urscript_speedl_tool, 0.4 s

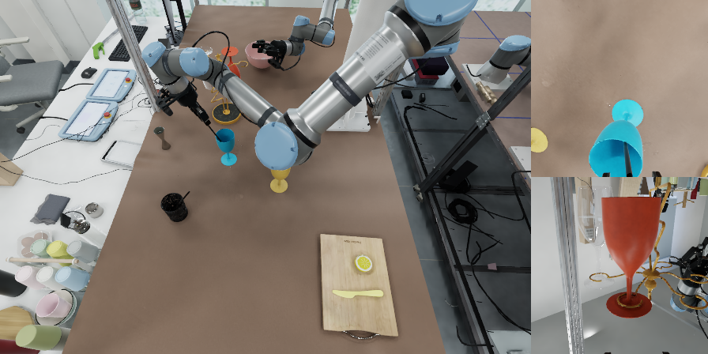R -38 754 1274, -75 -33 -57, 60 1 -80, 46. L -233 758 779, 32 95 5, -60 16 78, 39. Camera 1021, 1 83 56, 100 -1 0

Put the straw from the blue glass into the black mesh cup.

speedl(in_tool([0.000, 0.000, 0.000, 0.00, 0.00, 0.00]), a=5) # right
rq_move(121) # right
speedl(in_tool([0.001, 0.000, 0.056, 0.01, -0.01, 0.00]), a=5) # left
rq_move(157) # left
